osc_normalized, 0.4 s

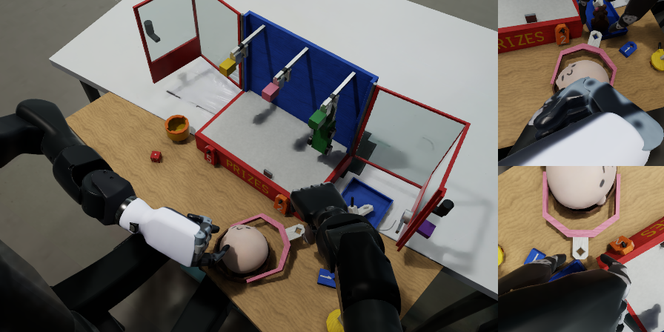R 474 -180 84, -14 9 -99, 50 87 1, 47, tips -23 99 166, -25 165 181, -27 98 112, -47 103 114, -63 103 107. L 341 -99 109, 59 -29 -75, -28 -95 14, 33, tips 48 106 158, 49 163 163, 42 111 102, 62 113 95, 78 117 89. Camera 156 -340 821, 40 37 -84, 68 -74 0

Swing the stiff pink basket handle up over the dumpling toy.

[-0.012, 0.011, -0.062, 0.007, 0.007, -0.008, -0.23, 0.000, 0.000, 0.000, 0.000, 0.000, 0.000, 0.000, 0.000, 0.000, 0.000, 0.000, 0.000, 0.000, 0.000, 0.000, 0.022, -0.022, -0.067, -0.002, 0.002, -0.018, 0.19, 0.000, 0.000, 0.000, 0.000, 0.000, 0.000, 0.000, 0.000, 0.000, 0.000, 0.000, 0.000, 0.000, 0.000, 0.000]
